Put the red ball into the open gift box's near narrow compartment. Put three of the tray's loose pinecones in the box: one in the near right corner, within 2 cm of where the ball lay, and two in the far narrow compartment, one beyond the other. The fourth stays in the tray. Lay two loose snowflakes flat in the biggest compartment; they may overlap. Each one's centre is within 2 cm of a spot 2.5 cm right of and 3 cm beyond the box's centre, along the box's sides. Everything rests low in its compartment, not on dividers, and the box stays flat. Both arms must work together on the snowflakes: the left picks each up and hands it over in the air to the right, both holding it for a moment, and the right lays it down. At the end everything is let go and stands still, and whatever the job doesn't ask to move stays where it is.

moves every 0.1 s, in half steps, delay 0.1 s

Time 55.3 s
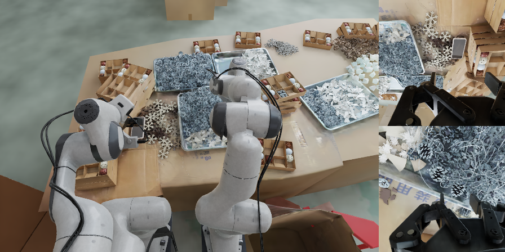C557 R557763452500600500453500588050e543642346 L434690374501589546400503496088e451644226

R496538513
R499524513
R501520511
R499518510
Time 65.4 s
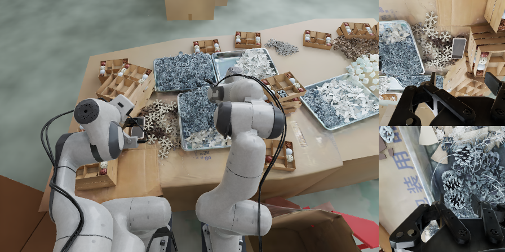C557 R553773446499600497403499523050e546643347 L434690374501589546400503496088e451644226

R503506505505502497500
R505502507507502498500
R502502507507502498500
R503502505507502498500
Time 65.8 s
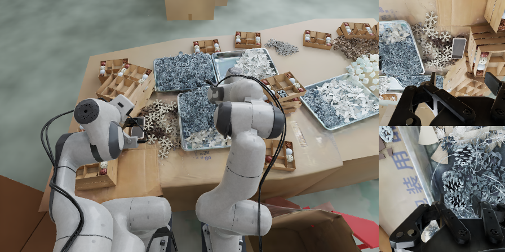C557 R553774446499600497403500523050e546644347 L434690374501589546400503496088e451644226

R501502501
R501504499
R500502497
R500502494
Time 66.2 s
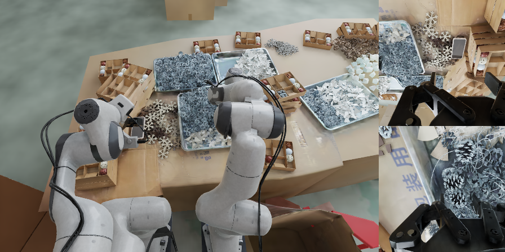C557 R553774447499600499403499523050e546644347 L434690374501589546400503496088e451644226

R500500494
R500500494
R500500494
R500500494
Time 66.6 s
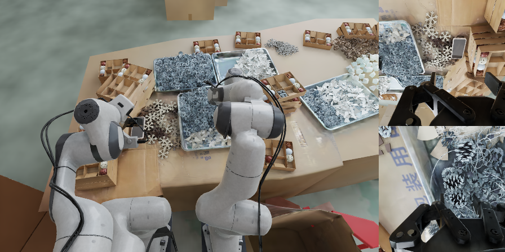C557 R553774447499600500403499523050e546644347 L434690374501589546400503496088e451644226

R500500494499502499460
R500500494497502500460
R500500494497502500460
R503502494497502500463
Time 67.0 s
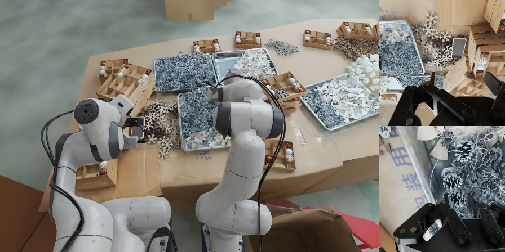C557 R553774447500600500403500523035e546644347 L434690374501589546400503496088e451644226

R500500497499502501467
R496496502499500501467
R495496503500500500467
R495496503
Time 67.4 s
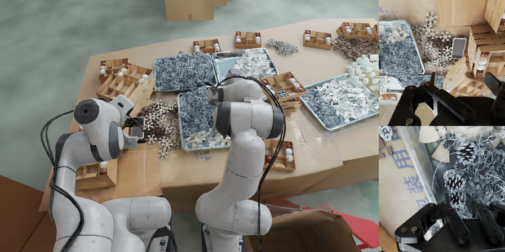C557 R554774446500600499403500524033e546643347 L434690374501589546400503496088e451644226

R496496502
R497496503
R497496503
R497472503
R499448501
R508420491499506501490
R520402478499510501490
R538422454499520501490
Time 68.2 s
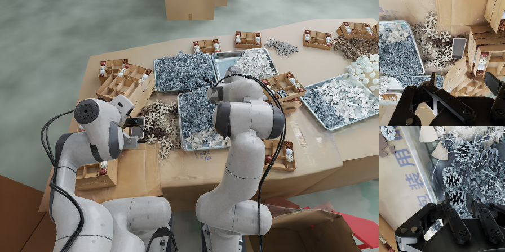C557 R554768447500600500403500525033e545641345 L434690374501589546400503496088e451644226

R557450433499528501490
R565480418497532503490
R568496408497536503490
R567502410497536503490
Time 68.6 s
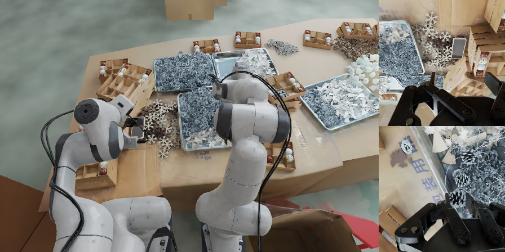C557 R562760441501600500407501537033e545635338 L434690374501589546400503496088e451644226

R563500417501536501490
R562498419503536503490
R561496420504538501490
R561496420504536501490
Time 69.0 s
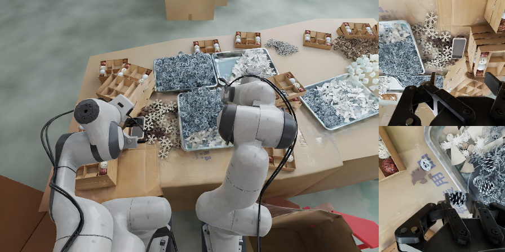C557 R572761430500600498416502554033e547632333 L434690374501589546400503496088e451644226

R562494421504536501490
R562496421504536501490
R561496423504536501490
R561496423504536501490
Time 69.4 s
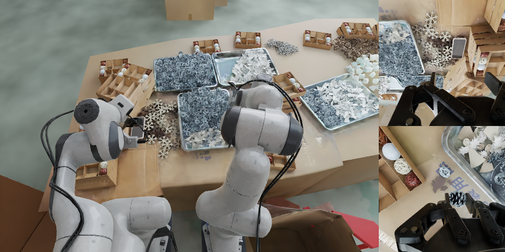C557 R582761419500600497427502568033e548629328 L434690374501589546400503496088e451644226

R561496423506538500490
R561496426506536500490
R559496424506536500490
R559496424504536501490
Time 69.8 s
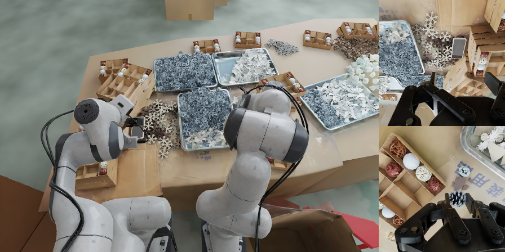C557 R593761408500600497441502581033e550626323 L434690374501589546400503496088e451644226

R560496427504536501490
R560496427506536500490
R561496429506538500490
R558496429506536500490
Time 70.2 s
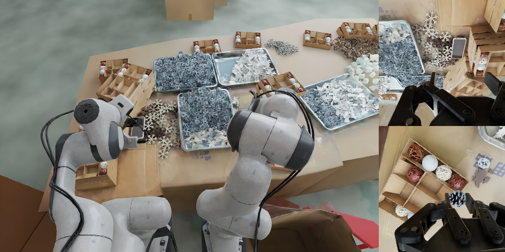C557 R603761398500600497457502590033e551625319 L434690374501589546400503496088e451644226

R560496427506536500490
R561496429506536500490
R560498430506536500490
R560498430506536500490
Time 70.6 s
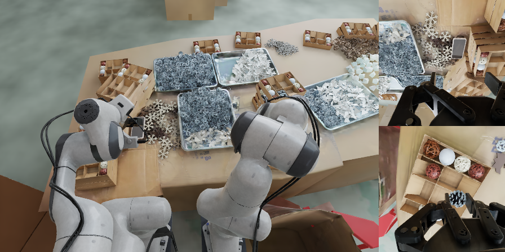C557 R613761387500600498474502597033e553624316 L434690374501589546400503496088e451644226

R561498429506538500490
R560498430506536500490
R561500431504536498490
R559502434504534498490
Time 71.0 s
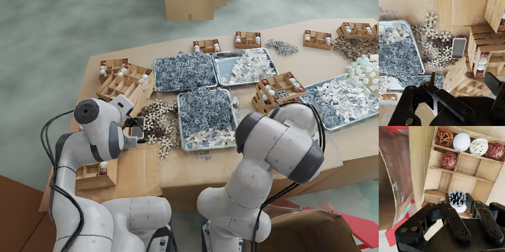C557 R623761377500600498493502600033e555623313 L434690374501589546400503496088e451644226

R548502446504530498490
R537512458504524498490
R529520467504520498490
R519520479503512500490
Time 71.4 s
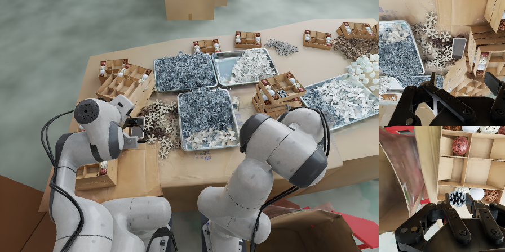C557 R630761368500600498507502600033e557623312 L434690374501589546400503496088e451644226

R515528486503508500490
R515532489503506500490
R514536491503506500490
R514536491
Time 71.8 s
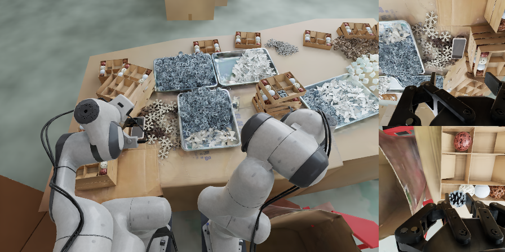C557 R632763366499600499512501599033e558624312 L434690374501589546400503496088e451644226

R512534492
R510532495
R510530498
R510530498
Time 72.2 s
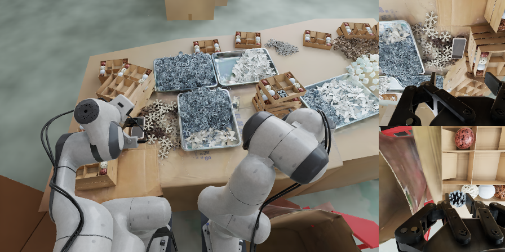C557 R632767365499600499515501599033e559625315 L434690374501589546400503496088e451644226

R508526500
R507520498
R508514500
R508510500
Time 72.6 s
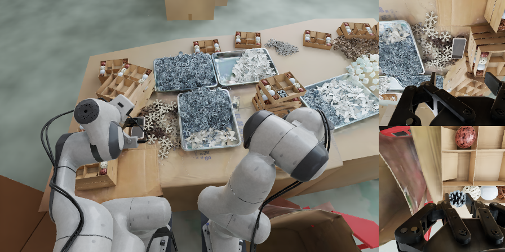C557 R632769365499600498516502599033e560626316 L434690374501589546400503496088e451644226

R508508500
R508508500
R507508498
R505508497
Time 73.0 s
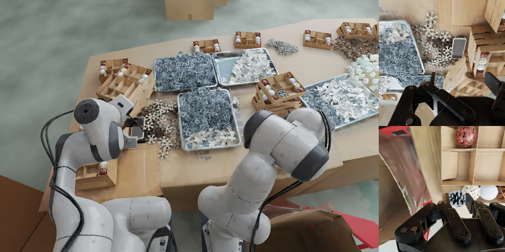C557 R633770365499600499514501599033e560626316 L434690374501589546400503496088e451644226

R501504499
hold
hold
hold
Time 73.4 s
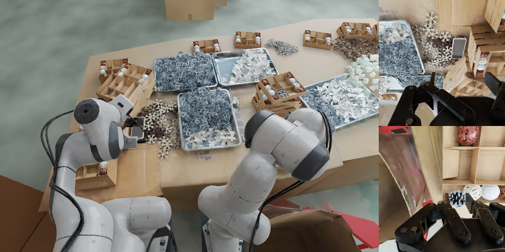C557 R633771365499600500513500599033e561627317 L434690374501589546400503496088e451644226

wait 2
R500502500
R501508499
R501512499
R501516499
R500520497
R500522497
